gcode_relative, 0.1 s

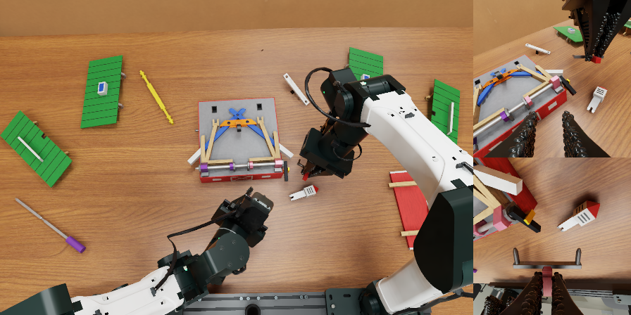R 275 -126 127, -23 33 -91, -46 -86 -20, 8. L 222 -8 133, 81 -49 -33, -56 -82 -16, 23. Camera 67 33 789, 35 0 -94, -2 -100 0

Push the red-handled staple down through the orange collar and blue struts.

T1 G91 G1 X0.3 Y7.6 Z1.1 A0.3 B1.2 C-0.4 S0.0
T2 G91 G1 X0.0 Y0.0 Z0.0 A0.0 B0.0 C0.0 S22.4
